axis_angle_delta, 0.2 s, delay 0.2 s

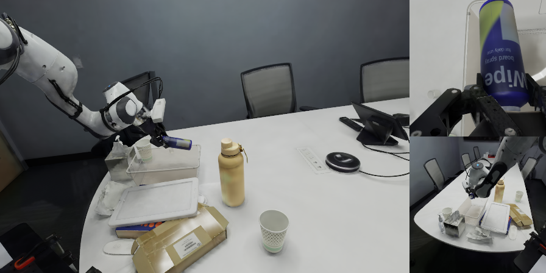R 747 134 186, 46 -20 -87, -80 -53 -30, 49. Camera 132 -537 658, 71 52 -46, 54 -83 -11

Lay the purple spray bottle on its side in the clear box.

position: 0.2 0.1 -8.2; rotation: -0.33 -0.94 0.10 0.6; gripper: 1.0
